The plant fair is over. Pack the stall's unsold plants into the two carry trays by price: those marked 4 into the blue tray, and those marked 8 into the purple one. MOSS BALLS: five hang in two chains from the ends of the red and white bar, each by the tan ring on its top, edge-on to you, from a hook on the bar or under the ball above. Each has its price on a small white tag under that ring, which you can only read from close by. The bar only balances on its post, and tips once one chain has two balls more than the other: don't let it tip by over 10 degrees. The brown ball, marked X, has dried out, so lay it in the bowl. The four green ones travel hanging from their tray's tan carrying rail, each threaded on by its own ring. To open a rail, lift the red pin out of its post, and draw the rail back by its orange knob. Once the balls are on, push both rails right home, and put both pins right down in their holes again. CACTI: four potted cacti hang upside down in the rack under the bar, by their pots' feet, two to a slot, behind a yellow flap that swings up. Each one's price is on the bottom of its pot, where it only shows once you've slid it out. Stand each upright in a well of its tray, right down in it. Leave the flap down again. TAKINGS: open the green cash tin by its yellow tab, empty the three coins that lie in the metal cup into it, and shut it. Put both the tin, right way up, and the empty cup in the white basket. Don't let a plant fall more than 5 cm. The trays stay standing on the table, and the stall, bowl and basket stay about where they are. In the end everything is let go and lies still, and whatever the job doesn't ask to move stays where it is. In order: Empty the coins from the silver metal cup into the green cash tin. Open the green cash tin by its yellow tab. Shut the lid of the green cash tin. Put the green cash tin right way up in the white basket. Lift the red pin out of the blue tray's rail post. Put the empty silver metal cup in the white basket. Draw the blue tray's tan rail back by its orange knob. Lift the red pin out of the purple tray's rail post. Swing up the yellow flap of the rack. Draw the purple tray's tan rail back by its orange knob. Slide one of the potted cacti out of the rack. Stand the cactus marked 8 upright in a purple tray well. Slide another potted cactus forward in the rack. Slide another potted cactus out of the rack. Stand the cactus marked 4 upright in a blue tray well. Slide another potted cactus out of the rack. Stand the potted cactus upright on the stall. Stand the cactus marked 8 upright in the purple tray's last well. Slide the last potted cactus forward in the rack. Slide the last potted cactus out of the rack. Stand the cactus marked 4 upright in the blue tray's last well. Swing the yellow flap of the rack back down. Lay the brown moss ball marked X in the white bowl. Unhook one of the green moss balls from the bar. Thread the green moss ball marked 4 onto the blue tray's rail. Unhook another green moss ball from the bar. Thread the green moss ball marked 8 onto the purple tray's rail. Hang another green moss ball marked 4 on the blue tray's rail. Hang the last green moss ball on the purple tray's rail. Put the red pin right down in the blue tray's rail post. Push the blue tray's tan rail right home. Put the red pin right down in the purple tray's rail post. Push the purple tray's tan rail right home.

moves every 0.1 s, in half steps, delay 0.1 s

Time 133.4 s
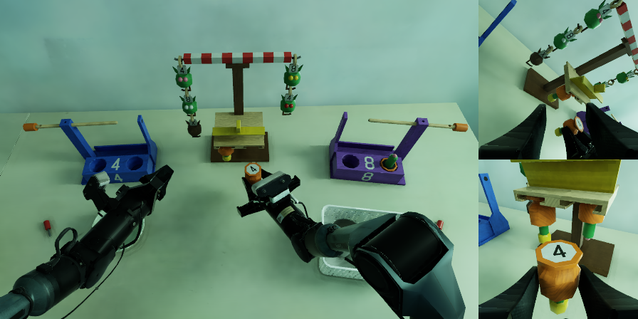C555 R506664355452526584587502549042 L459638339541526587555417499044

R499438498494518544490 L568508504488496456500
R500440496491520548490 L569504506488496456500
R500442496491520548490 L570500508488496456500
R502444495491520548490 L573502509488494456500
